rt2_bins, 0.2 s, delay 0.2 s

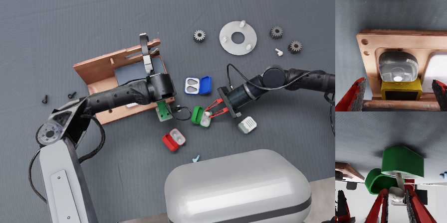R 371 -102 53, -16 77 -62, -96 -26 -8, 17. L 472 56 70, 26 3 -96, -11 99 0, 68. Camera 165 84 1024, 24 -5 -97, -21 -98 0

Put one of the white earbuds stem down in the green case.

0 128 128 128 128 128 128 255 128 128 128 128 128 128 80
